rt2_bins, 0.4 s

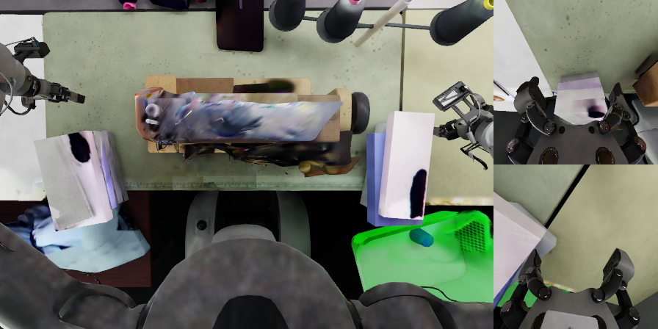R 375 -551 128, 35 1 -94, 60 -77 21, 121. L 421 519 131, -14 0 -99, 1 -100 0, 117. Camera 298 -2 938, -7 1 -100, -1 -100 -1

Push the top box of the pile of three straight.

0 130 130 128 128 128 128 0 128 128 128 128 128 128 4
